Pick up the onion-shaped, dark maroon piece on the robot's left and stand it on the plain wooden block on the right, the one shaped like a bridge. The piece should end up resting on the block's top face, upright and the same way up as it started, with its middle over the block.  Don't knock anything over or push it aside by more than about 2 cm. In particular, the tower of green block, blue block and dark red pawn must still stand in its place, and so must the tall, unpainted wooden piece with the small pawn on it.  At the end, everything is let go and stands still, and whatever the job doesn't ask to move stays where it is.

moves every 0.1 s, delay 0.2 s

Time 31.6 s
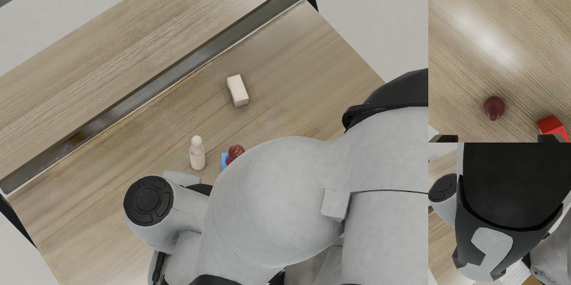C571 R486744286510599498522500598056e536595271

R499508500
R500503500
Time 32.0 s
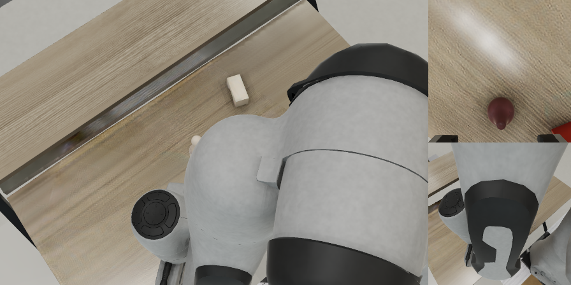C571 R488750284510599498521500598056e527598277

hold
hold
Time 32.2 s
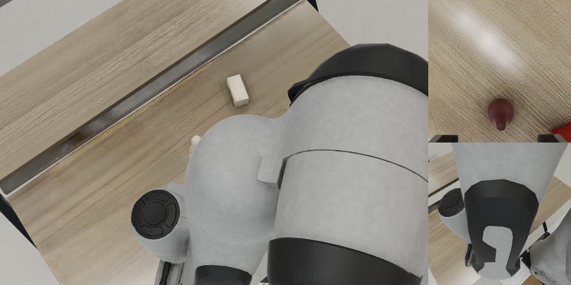C571 R487750284510599498521500598056e527598277

R501510501
R501520501
R500519501
R499517501
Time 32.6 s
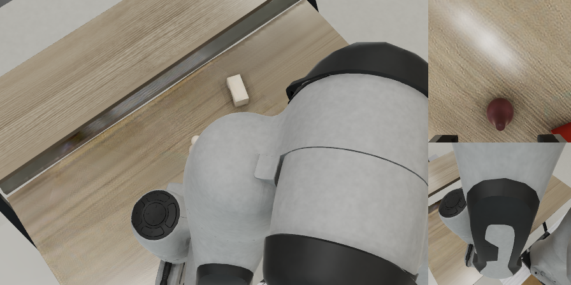C571 R488752284511599498521500598056e524599278

R498511501
R501515500
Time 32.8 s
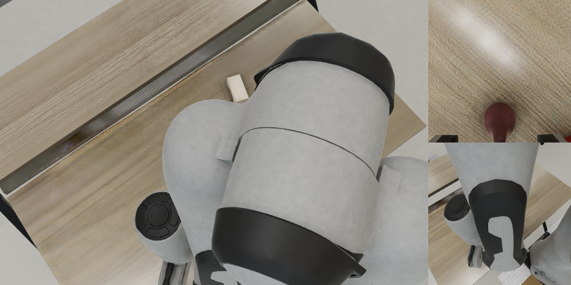C571 R488756284511599497521500598056e518602282

R500514500
R499508502
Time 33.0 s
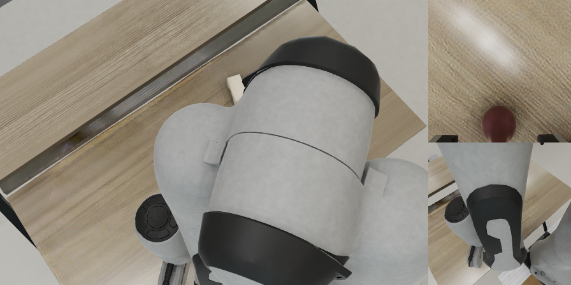C571 R488758284511599498521500598056e514604281

R500505500
R500506500
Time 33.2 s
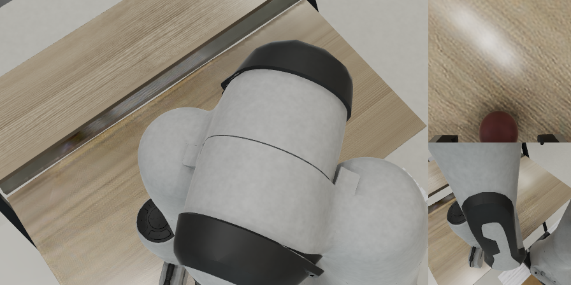C571 R488761284511599498521500598056e510606282

R500509500
R500509500
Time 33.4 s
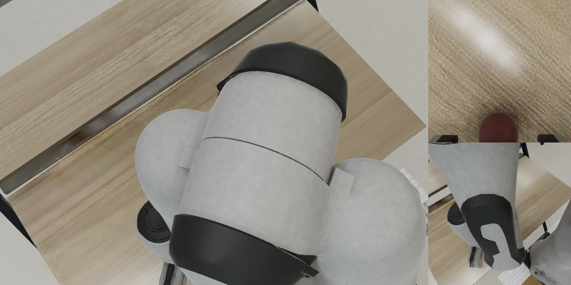C571 R488762284511599498521500598056e509607282

R500507500
R500505500
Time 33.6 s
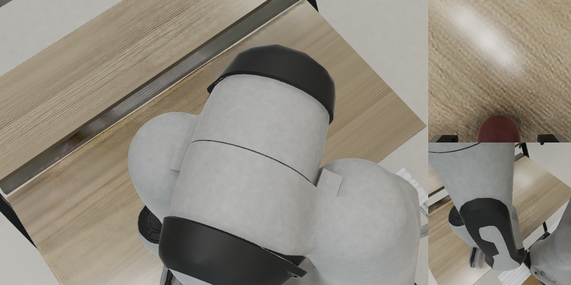C571 R488763284511599498521500598056e507608282

R499503501500500500495
R499502501500500500495
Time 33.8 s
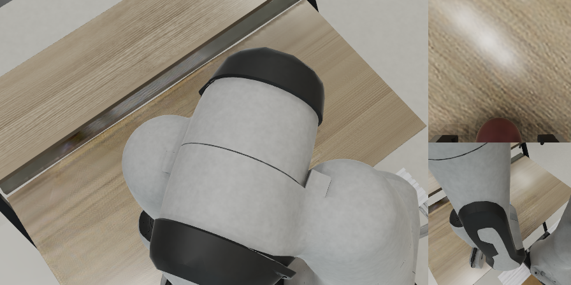C571 R489764284511599498521500598056e505609282

R500501500500500500494
R501501500500500500494
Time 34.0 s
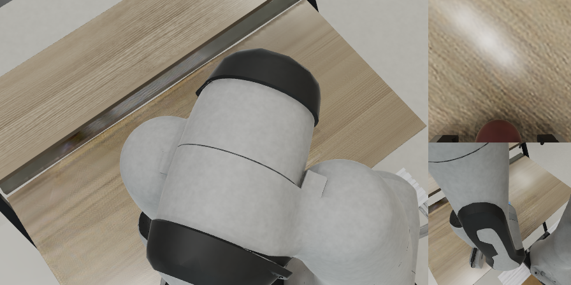C571 R488765284511599498521500598050e505610282

R501501500500500500494
R500501500500500500494
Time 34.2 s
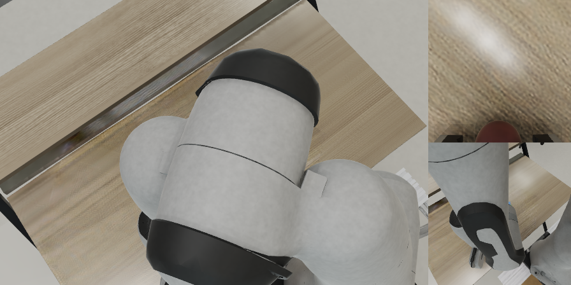C571 R488765284511599498521500598046e504610282

R500501500500500500494
R500501500500500500494
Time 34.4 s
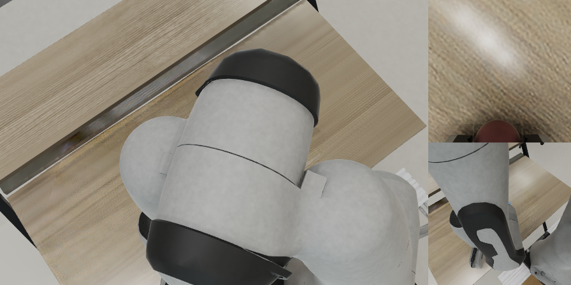C571 R488765284511599498521500598039e504610282

R500501500500500500494
R500501500500500500495
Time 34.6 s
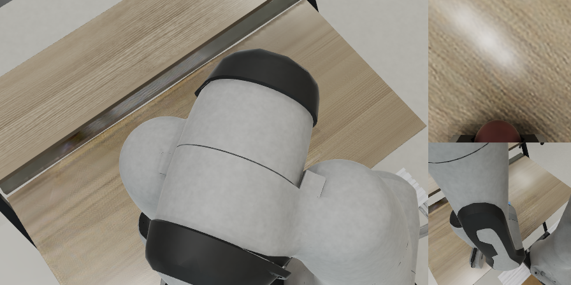C571 R488765284511599498521500598032e504610282

R500500500500500500495
R500500500500500500507
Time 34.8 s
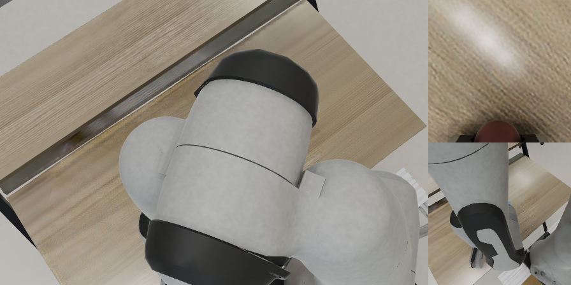C571 R488765284511599498521500598032e504610282

hold
hold
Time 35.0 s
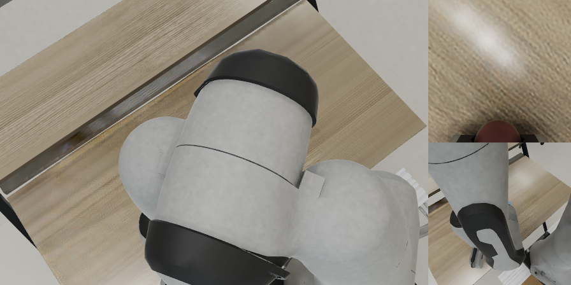C571 R488765284511599498521500598031e504610282

hold
R499493501
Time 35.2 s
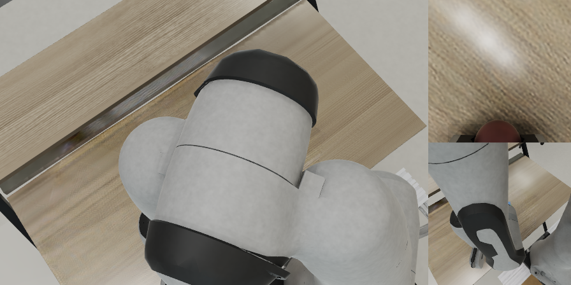C571 R488765284511599498521500598031e504610282

R498485502
R498470506
R499460510
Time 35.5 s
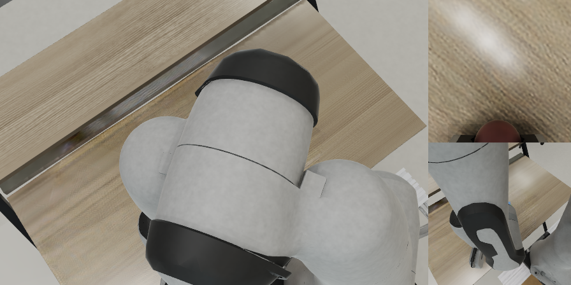C571 R488764284510599498521500598031e506609282

R499452519500504500500
R498450523500508500500
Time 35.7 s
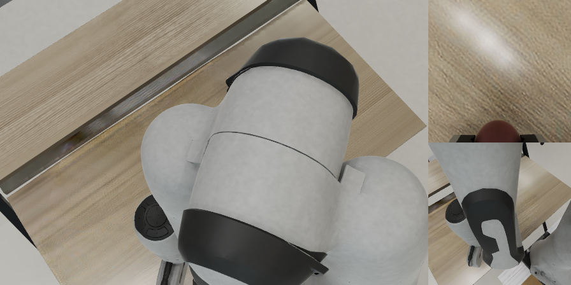C571 R487758285510599498521500598031e515604282

R498449526499509499500e566483448
R499446530499509499500e564490451
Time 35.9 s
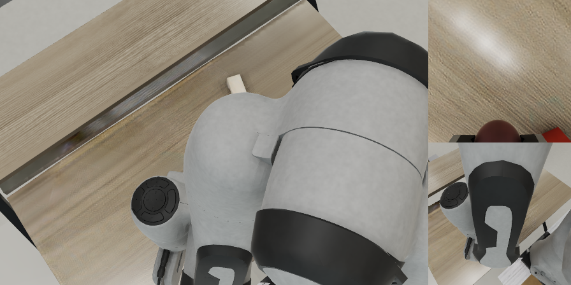C571 R487749290510600498525500597031e529598278

R502452539500509500500
R504463542500509500500
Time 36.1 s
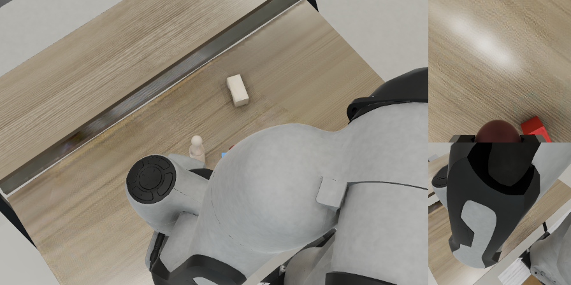C571 R486738295510599497531500595031e540595268

R506471546499509499500
R507472548499509499500
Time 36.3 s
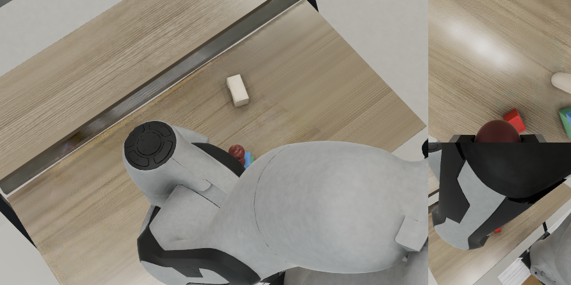C571 R486729303509600497538500592031e550594261

R511480551500509499500
R514488552500508499500
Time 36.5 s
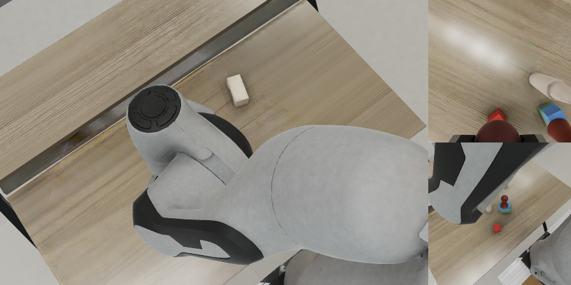C571 R488723313509600495545500589031e552594260

R516499552500508499500
R516504553500509500500
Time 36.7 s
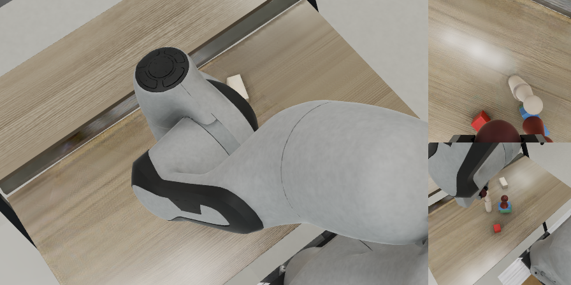C571 R490719323509600495551500586031e551594261

R518513550500509500500
R519518548500508500500
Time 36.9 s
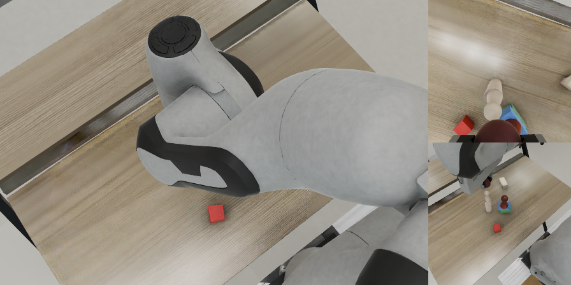C571 R494719334508599494557500582031e549594267

R519525545500508499500
R519528544500509500500
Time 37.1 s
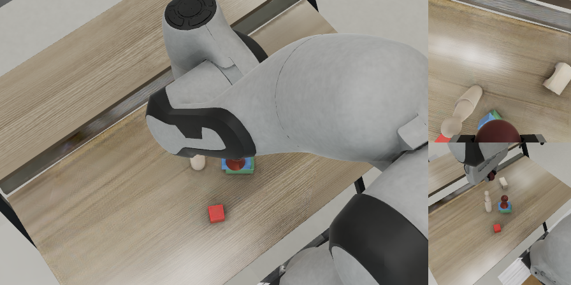C571 R498722344508599494562500578031e545594274

R519532540500508500500
R519535537500508500500
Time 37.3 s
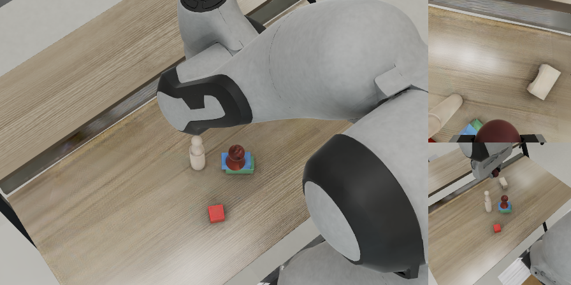C571 R503728353508599493567500574031e542596284

R516535528500504500500
R512532522
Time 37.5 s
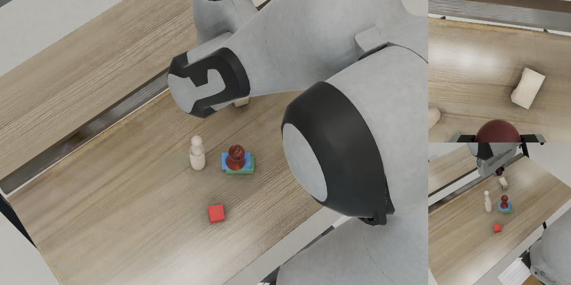C571 R507735361507599492572500569031e539599294

R506522512
R504516507
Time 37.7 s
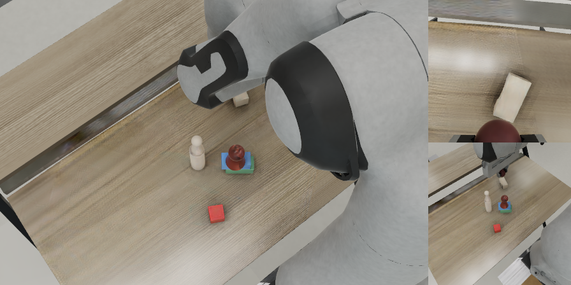C571 R511743367507599492574500567031e537603303

R502506502
hold
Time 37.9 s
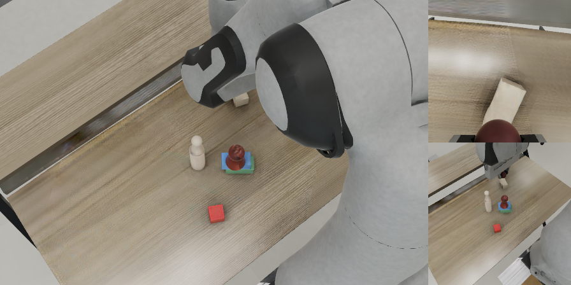C571 R512747369507599492574500568031e535605307

R500497501
R500497500
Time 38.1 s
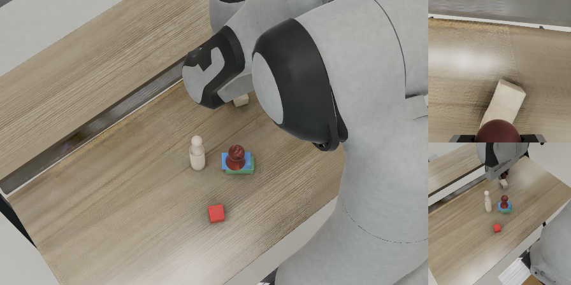C571 R512749369507599492574500568031e535606309

R501498500
R501498499
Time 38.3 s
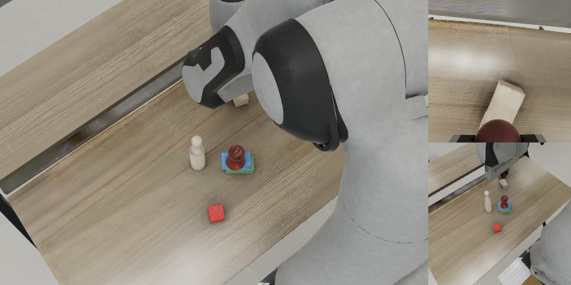C571 R512749369507599492574500568031e535606309

hold
hold
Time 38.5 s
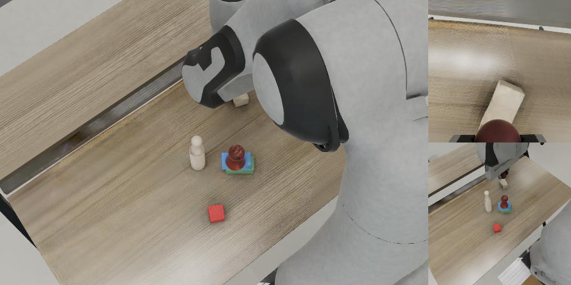C571 R512749369507599492573500568031e535606309

hold
hold
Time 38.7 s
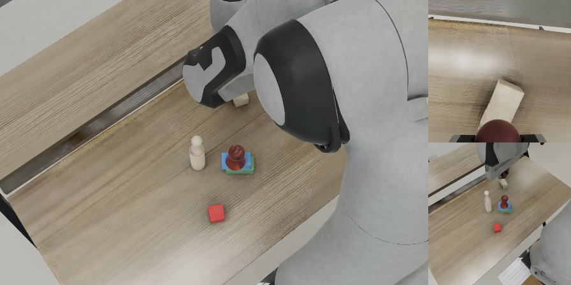C571 R512748369507599492573500568031e535606308

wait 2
R500508501
R501514502
R501517503
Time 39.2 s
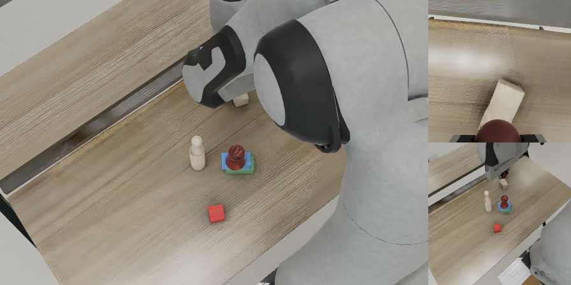C571 R512748369507599492573500568031e535606309

R500513504
R500508503
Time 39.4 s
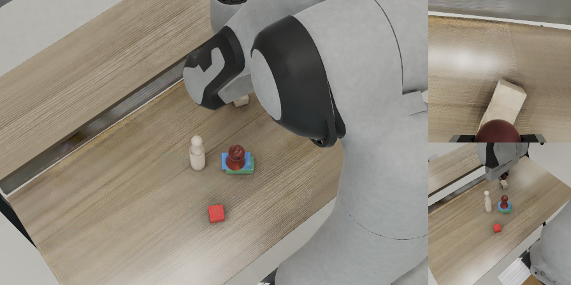C571 R512752369507599492573500568031e534608311

R500507502
R500509501
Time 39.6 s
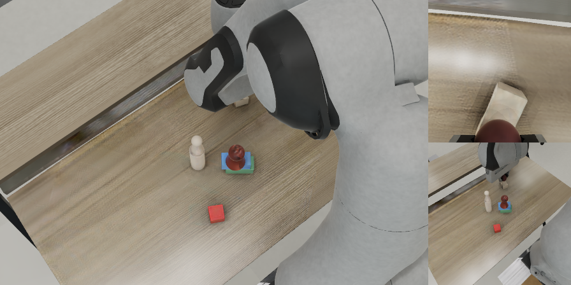C571 R512754370507599492573500568031e534609313

R500508501
R500507501
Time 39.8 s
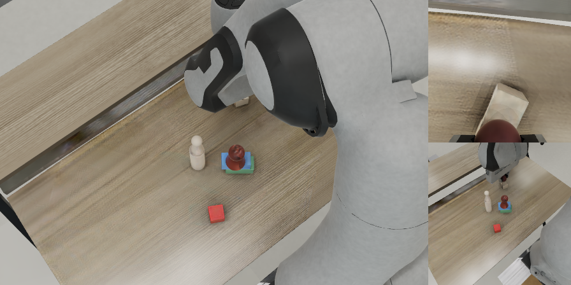C571 R513755370507599492573501568031e533610314

R500507502
R500505502
